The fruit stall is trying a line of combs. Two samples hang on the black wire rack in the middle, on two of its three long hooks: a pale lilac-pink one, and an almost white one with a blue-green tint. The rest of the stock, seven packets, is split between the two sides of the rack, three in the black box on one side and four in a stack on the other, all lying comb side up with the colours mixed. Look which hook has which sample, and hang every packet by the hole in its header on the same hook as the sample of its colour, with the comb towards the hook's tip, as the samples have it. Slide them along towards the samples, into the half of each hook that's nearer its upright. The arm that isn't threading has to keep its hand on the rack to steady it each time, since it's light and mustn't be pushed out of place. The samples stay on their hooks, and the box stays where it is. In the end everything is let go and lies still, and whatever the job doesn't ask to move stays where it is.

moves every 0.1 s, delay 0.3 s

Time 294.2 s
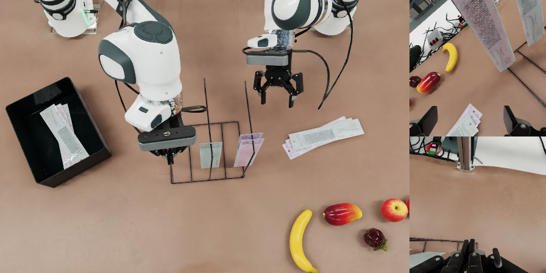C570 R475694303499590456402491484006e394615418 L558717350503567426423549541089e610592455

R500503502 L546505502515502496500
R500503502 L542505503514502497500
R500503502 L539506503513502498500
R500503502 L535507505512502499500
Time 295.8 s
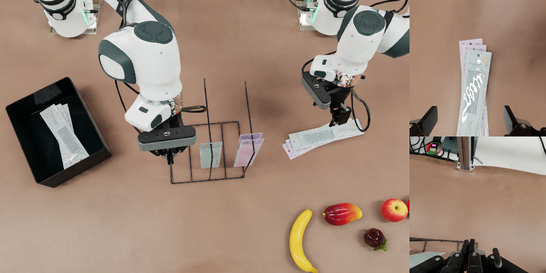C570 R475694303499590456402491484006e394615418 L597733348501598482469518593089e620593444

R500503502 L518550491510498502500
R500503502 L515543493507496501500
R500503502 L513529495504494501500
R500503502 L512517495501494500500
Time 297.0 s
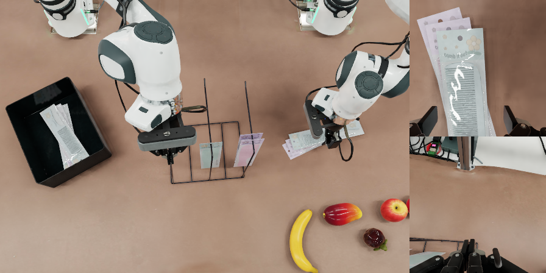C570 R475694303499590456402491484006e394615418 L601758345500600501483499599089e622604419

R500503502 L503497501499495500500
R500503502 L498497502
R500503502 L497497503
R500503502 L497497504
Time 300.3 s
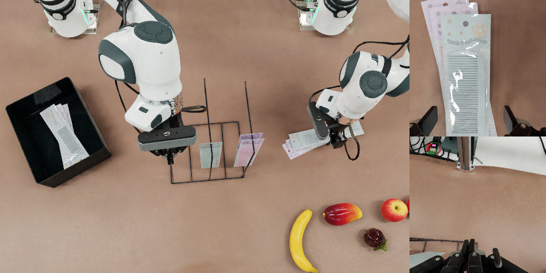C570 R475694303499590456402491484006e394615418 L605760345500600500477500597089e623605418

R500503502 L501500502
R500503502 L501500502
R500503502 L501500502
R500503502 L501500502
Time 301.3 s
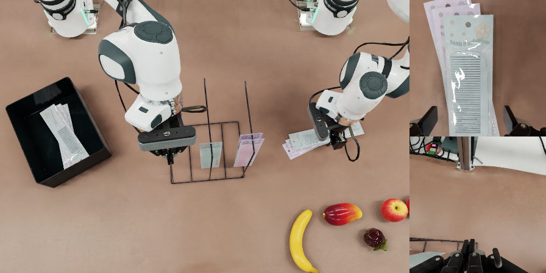C570 R475694303499590456402491484006e394615418 L605760345500600500478500597089e623605418

R500503502 L500500500500500500463
R500503502 L500500500500500500463
R500503502 L500500500500500500479
R500503502 L500500501500500500491
R500503502 L500500501500500500491
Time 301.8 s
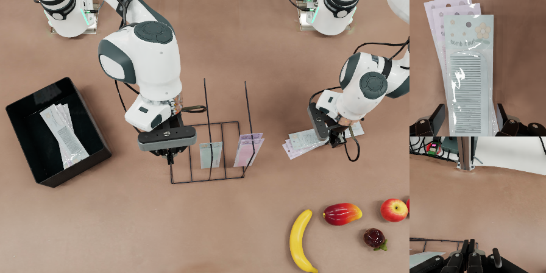C570 R475694303499590456402491484006e394615418 L605760344500600500478500597061e623605418

R500503502 L500500501500500500491
R500503502
R500503502
R500503502
R500503502
R500503502
R500503502
R500503502
R500503502
R500503502
R500503502
R500503502
R500503502
R500503502
R500503502
R500503502
R500503502
R500503502
R500503502 L499495501
R500503502 L497490502
R500503502 L489479506499496500490
R500503502 L480469510497493499490
R500503502 L466460519494488500490
R500503502 L455454527492484499490
R500503502 L444454535490482500490
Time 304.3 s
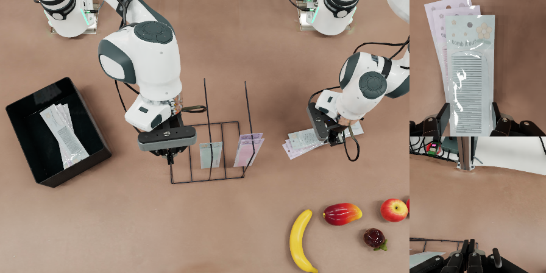C570 R475694303499590456402491484006e394615418 L603758345500600500475500597061e622604420

R500503502 L438455539488480501490
R500503502 L437459539486480503490
R500503502 L439463537485481504490
R500503502 L444468534485482506490
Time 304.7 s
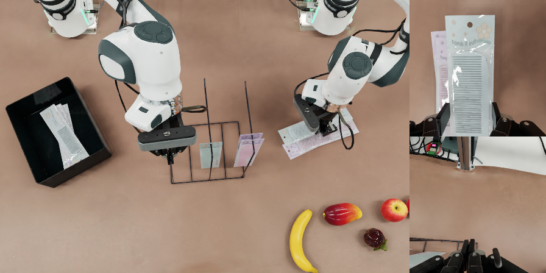C570 R475694303499590456402491484006e394615418 L588748352501600493458507590061e618598430

R500503502 L447470531485483507490
R500503502 L449472528485485507490
R500503502 L450473526486486508490
R500503502 L450473524486486508490
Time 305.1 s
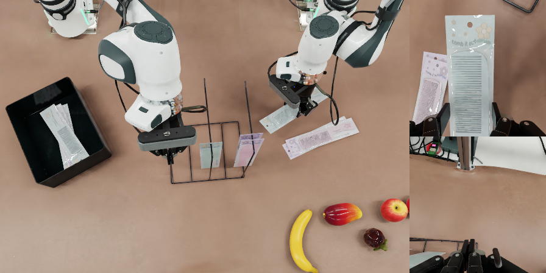C570 R475694303499590456402491484006e394615418 L570740363501598480440517579061e615594442

R500503502 L450472524486486509490
R500503502 L450472523485486509490
R500503502 L449471523484487509490
R500503502 L448470522483486509490
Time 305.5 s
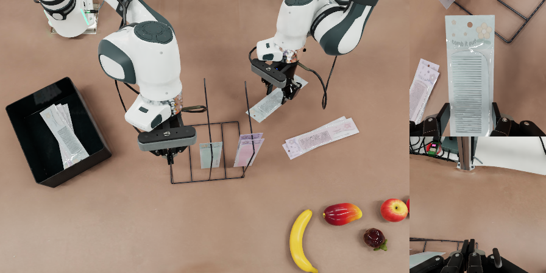C570 R475694303499590456402491484006e394615418 L555735371500594467428523566061e614592449

R500503502 L445468520481485509490
R500503502 L440465518479485511490
R500503502 L436464518478484512490
R500503502 L432463518477484514490
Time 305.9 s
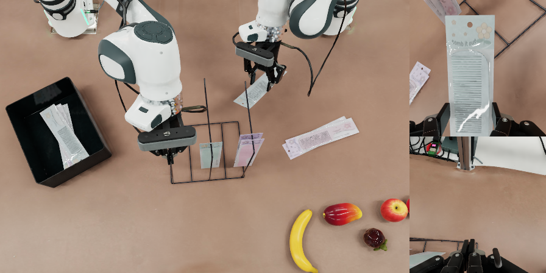C570 R475694303499590456402491484006e394615418 L544731378498589455419524553061e612592453

R500503502 L430465518476483515490
R500503502 L428470517476483516490
R500503502 L427476516477483516490
R500503502 L431485510480483516490
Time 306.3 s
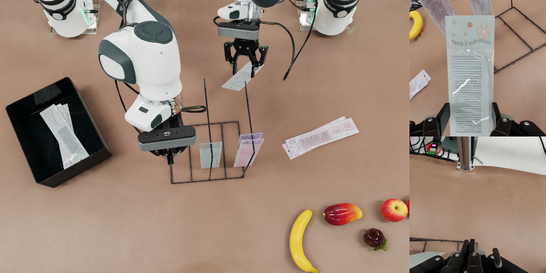C570 R475694303499590456402491484006e394615418 L528722384498576435408525531061e609592457

R500503502 L435493504482483515490e440532450
R500503502 L444503494486484513490e438537454
R500503502 L452509486487485511490
R500503502 L465515475491488508490
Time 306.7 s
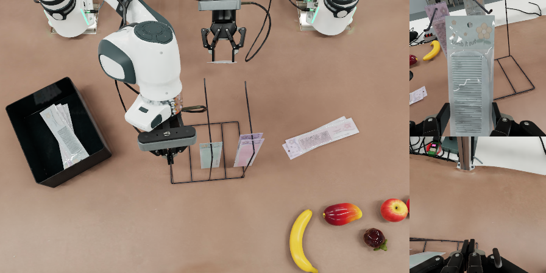C570 R475694303499590456402491484006e394615418 L509708388500550414401512507061e599596451

R500503502 L475519467493490505490
R500503502 L484520469497493502490
R500503502 L490517474499496500490
R500503502 L493513486
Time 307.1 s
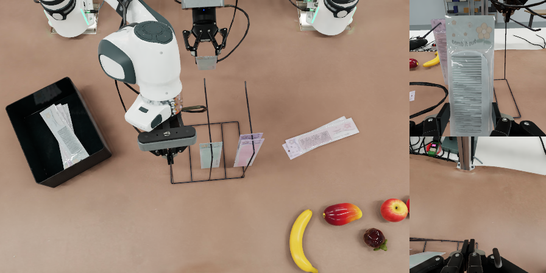C570 R475694303499590456402491484006e394615418 L498709383506538408400501494061e586604441

R500503502 L494508494
R500503502 L494506499
R500503502 L494505499
R500503502 L494507498
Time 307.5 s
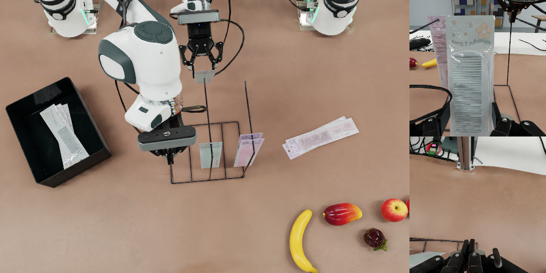C570 R475694303499590456402491484006e394615418 L498713375509537408401499490061e582608436

R500503502 L495508497
R500503502 L495508498
R500503502 L495508500
R500503502 L494509501
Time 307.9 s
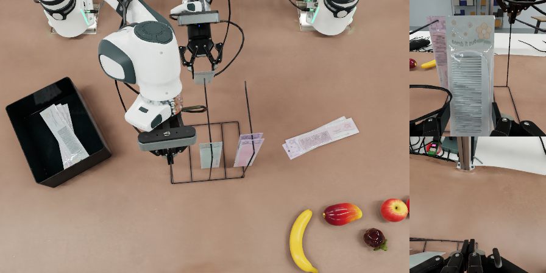C570 R475694303499590456402491484006e394615418 L497712374509537407400499490061e582608436

R500503502 L494508501
R500503502 L494508501
R500503502 L495506502
R500503502 L496503502
